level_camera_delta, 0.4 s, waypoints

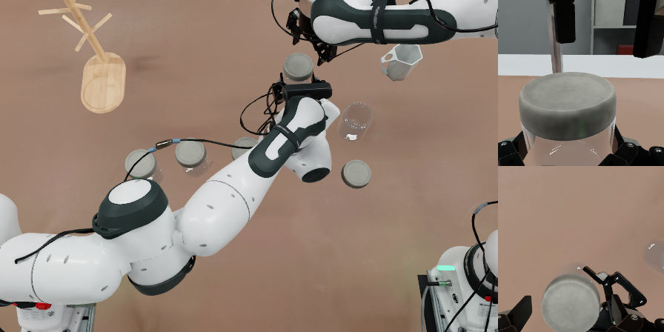R 144 848 642, 0 100 0, 67 0 -75, 89. L 122 937 639, -5 24 97, 100 0 6, 85. Camera 1042, -1 93 36, 100 1 0

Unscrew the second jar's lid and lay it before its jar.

R496502501500500501500 L498499499500499500460
